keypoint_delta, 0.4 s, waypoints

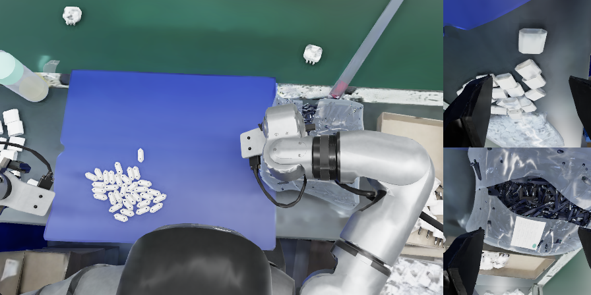R 147 608 137, 32 95 1, -7 1 100, 80. L -419 636 67, -26 96 13, -38 2 -93, 64. Camera 725, 0 97 22, 100 0 0

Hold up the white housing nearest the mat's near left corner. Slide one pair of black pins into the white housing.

R502530502504498498505500498 L498533495488495507492500496
